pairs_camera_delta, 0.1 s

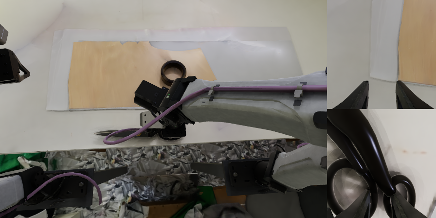R 27 55 551, -2 29 96, -6 -96 29, 22. L -375 -90 424, -8 -5 100, 99 -15 8, 28. Camera 555, 2 -30 -96

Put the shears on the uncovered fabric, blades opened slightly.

R: position x=+0 y=-6 z=-20 rotation rx=-0.3 ry=-0.3 rz=+0.1 grip=-22 | L: position x=+0 y=+0 z=+0 rotation rx=-0.1 ry=+0.0 rz=+0.0 grip=+1
